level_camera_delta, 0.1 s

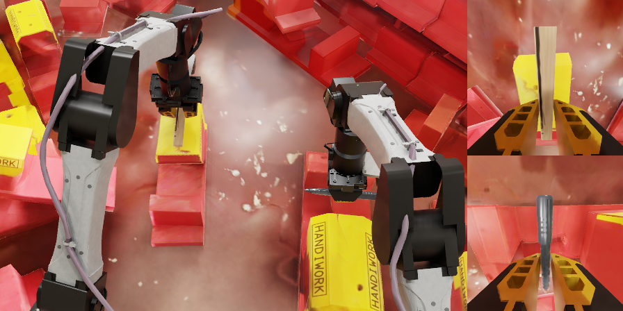R 212 830 506, 8 99 -9, -12 -8 -99, 13. L -109 803 684, 1 99 12, 100 0 -3, 18. Camera 934, 0 81 58, 100 0 0

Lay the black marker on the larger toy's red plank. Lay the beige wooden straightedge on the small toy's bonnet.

R499540491493500501495 L497516490494499501496
